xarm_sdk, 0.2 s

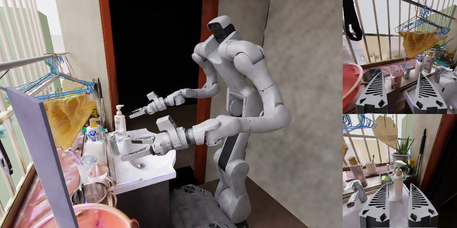R 476 -281 184, 86 -35 -37, -37 -93 0, 75. L 575 268 238, 87 -41 -28, -43 -90 0, 119. Base. Camera 633 922 620, -32 -88 -34, -94 34 0
right.set_servo_cartesian([475.9, -281.0, 184.4, 180.0, -68.3, -22.0])
right.set_gripper_position(531)
left.set_servo_cartesian([574.7, 267.6, 237.8, 179.3, -73.8, -24.6])
left.set_gripper_position(845)
base.move(0.0, 0.0, 0.0)

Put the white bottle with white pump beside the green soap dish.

right.set_servo_cartesian([488.7, -285.3, 175.1, 179.8, -68.1, -21.8])
right.set_gripper_position(543)
left.set_servo_cartesian([574.5, 267.6, 238.1, 179.4, -73.8, -24.6])
left.set_gripper_position(844)
